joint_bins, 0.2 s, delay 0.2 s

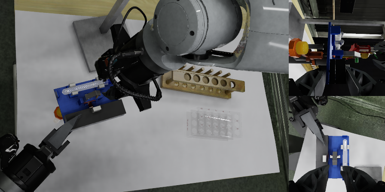R joints 31 -68 -35 -111 73 36 35, 321 19 318, -6 24 -97, 97 25 0, 25. L joints 116 -34 -50 -110 -113 -3 -36, 269 62 221, 70 -72 1, 0 1 100, 26. Camera 149 203 924, 22 -38 -90, -10 -93 37

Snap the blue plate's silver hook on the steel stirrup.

134 141 121 109 103 110 120 82 128 129 128 128 128 128 129 0
